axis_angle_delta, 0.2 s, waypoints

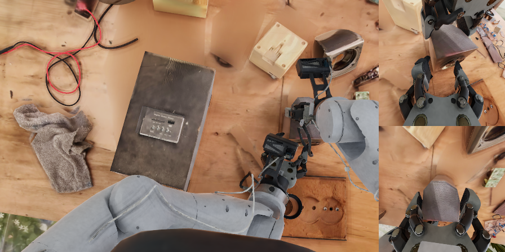R 462 -222 82, 29 10 -95, 23 -97 -3, 96. L 382 -204 61, 87 -31 -39, -23 -94 24, 54. Camera 207 21 1054, 17 3 -98, 16 -99 0

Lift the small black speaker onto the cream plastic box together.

right position: 0.0 0.0 0.0; rotation: -0.16 0.98 0.13 0.2; gripper: 5.5
left position: -0.1 0.0 0.1; rotation: 0.05 0.13 -0.99 0.1; gripper: 4.3
